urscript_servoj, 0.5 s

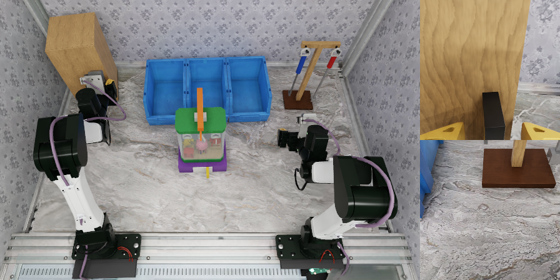R joints -2 90 22 39 -1 -1, 377 -311 68, 87 0 -49, 0 -100 1, 94. L joints 7 116 54 54 4 0, 535 374 140, 99 8 -14, 8 -100 0, 35. Camera -153 -5 943, 49 0 -87, 0 -100 0
servoj([-0.0327, 1.5626, 0.3857, 0.6753, -0.0223, -0.0190]) # right
rq_move(0) # right
servoj([0.1301, 2.0225, 0.9373, 0.9449, 0.0722, 0.0004]) # left
rq_move(161) # left

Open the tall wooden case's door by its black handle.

servoj([0.1313, 2.0248, 0.9407, 0.9539, 0.0722, 0.0004]) # left
rq_move(175) # left
